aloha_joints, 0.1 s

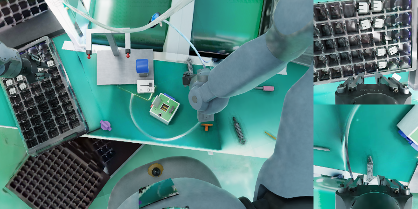R joints -128 -64 47 122 -17 -33 -30, 404 -232 60, 45 -12 -89, 25 97 0, 30. L joints 137 53 -71 -74 130 -8 -42, 562 221 78, 10 -27 -96, 99 -3 11, 25. Camera 154 -17 1129, 17 -6 -98, -33 -94 0
[2.399, 0.921, -1.235, -1.300, 2.265, -0.135, -0.732, 0.24, -2.226, -1.123, 0.820, 2.128, -0.304, -0.582, -0.525, 0.29]

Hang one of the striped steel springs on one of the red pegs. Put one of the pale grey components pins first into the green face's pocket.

[2.415, 0.952, -1.234, -1.205, 2.239, -0.143, -0.796, 0.23, -2.228, -1.120, 0.824, 2.128, -0.307, -0.581, -0.527, 0.30]
